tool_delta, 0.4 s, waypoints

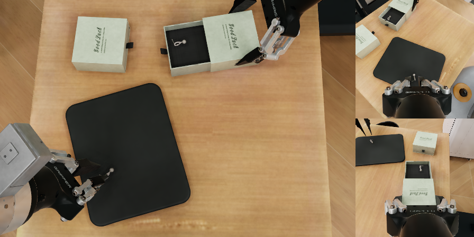R 62 670 323, -56 82 -9, -16 0 99, 78. L -135 647 112, 33 90 27, 64 0 -77, 19. Camera 1160, -4 96 28, 100 4 0

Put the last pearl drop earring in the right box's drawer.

R500500500500500500493 L499500528500500500501
